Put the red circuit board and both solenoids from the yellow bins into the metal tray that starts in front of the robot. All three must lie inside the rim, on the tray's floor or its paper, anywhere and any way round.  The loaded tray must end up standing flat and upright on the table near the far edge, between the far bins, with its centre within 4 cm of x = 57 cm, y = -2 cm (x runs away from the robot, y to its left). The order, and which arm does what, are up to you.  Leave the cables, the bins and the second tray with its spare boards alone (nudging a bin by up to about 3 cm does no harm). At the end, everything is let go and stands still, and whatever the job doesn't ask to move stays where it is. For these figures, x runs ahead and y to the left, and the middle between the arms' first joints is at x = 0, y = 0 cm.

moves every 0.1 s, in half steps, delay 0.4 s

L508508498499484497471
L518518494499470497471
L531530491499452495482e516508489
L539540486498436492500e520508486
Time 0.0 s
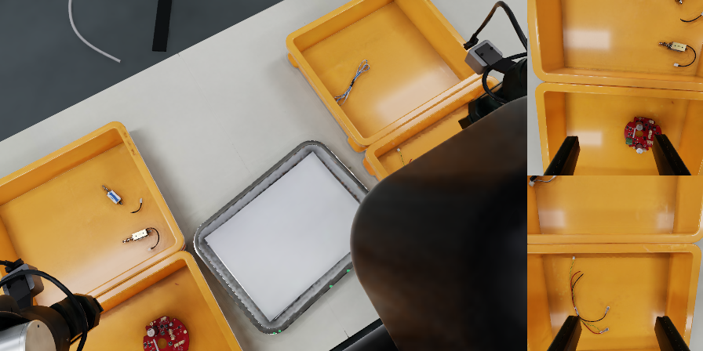C574 R598671332495599516586496551066e633633271 L425673241492599512580499561065e453633178

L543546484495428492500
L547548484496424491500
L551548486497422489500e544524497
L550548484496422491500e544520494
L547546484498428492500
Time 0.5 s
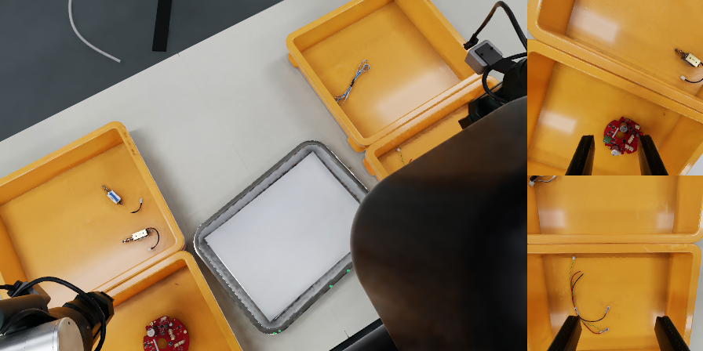C574 R598671332495599516586496551066e633633271 L431679239492599508547497588037e458635177

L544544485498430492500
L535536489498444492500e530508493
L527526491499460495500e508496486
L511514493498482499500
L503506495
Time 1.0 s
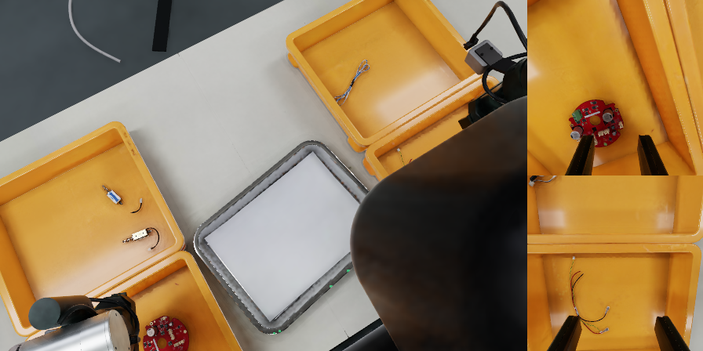C574 R598671332495599516586496551066e633633271 L443691236497600502478498598037e470642177

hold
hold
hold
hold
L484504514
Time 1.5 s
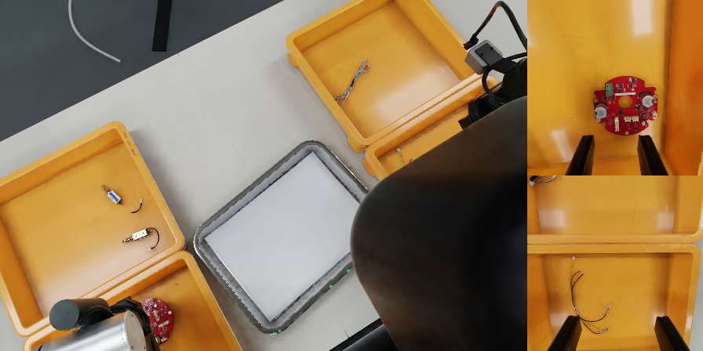C574 R598671332495599516586496551066e633633271 L447695234499600500455499590037e473643177

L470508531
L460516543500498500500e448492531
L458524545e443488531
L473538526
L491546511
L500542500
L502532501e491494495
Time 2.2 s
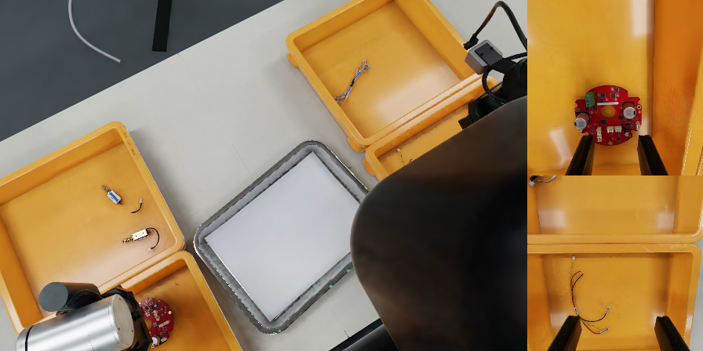C574 R598671332495599516586496551066e633633271 L441699240500600500454500589037e468642181

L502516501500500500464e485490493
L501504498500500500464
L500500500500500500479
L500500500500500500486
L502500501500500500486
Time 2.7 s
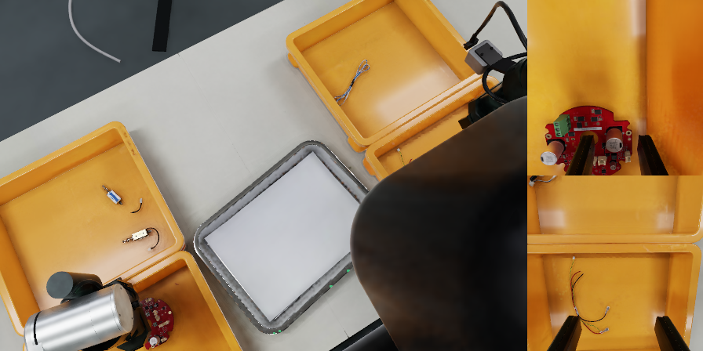C574 R598671332495599516586496551066e633633271 L439708242500600500454500589030e465642183

L502500501500500500486
L500474500
L500448500
L514416508
L533396515e464480501
L569410537e451476515
L597434548
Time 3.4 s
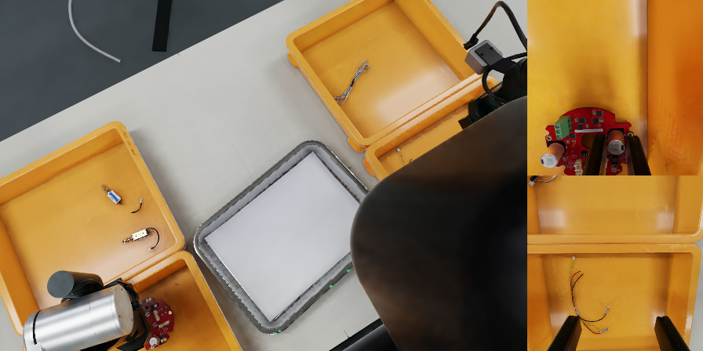C574 R598671332495599516586496551066e633633271 L440705242500600500454500589015e462640183

L622462553
L623478556502506501490
L627492557
L626498558e488494615
L628510559e518506616
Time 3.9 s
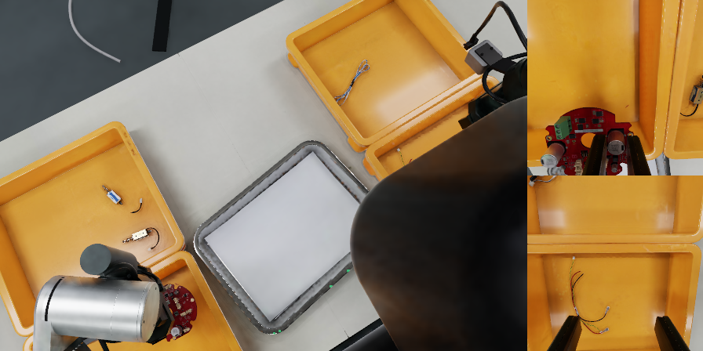C574 R598671332495599516586496551066e633633271 L456685249500600500452500587015e454636188

L625520560
L598554546
L570584531e539514540
L530586512e513504517
L507572504
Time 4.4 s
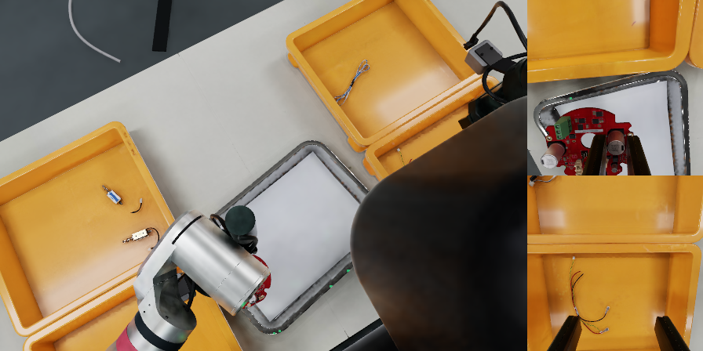C574 R598671332495599516586496551066e633633271 L489686263500600500453500588015e451635211

L497550501
L501534498
L502516501
L500506500
hold
